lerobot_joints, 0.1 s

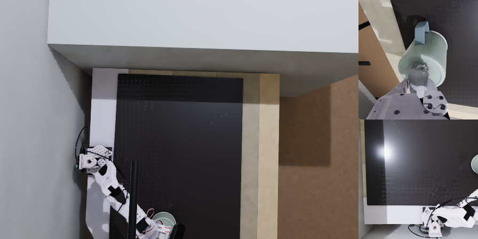R joints 46 27 -43 79 130, 212 -216 118, 31 -33 -89, 21 94 -27, 24. Camera 254 83 1394, 0 5 -100, 100 3 0
{"j1.pos": 46.4, "j2.pos": 27.3, "j3.pos": -43.1, "j4.pos": 78.9, "j5.pos": 129.5, "grip.pos": 20}

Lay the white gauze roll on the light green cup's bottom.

{"j1.pos": 46.3, "j2.pos": 28.0, "j3.pos": -44.7, "j4.pos": 79.6, "j5.pos": 129.4, "grip.pos": 33}
